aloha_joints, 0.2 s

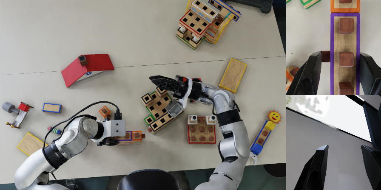R joints -54 -46 29 31 -74 -51 -48, 347 -42 234, 24 94 26, -54 -9 84, 44. L joints -50 68 -45 -30 -28 49 -58, 226 86 67, -2 -50 -87, -100 4 0, 42. Camera 69 12 950, 31 -2 -95, -8 -100 0
[-0.875, 1.185, -0.785, -0.518, -0.493, 0.848, -1.018, 0.51, -0.947, -0.806, 0.498, 0.538, -1.290, -0.882, -0.834, 0.52]

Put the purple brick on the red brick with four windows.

[-0.858, 1.190, -0.780, -0.509, -0.484, 0.814, -1.007, 0.34, -0.947, -0.806, 0.498, 0.538, -1.290, -0.882, -0.834, 0.53]
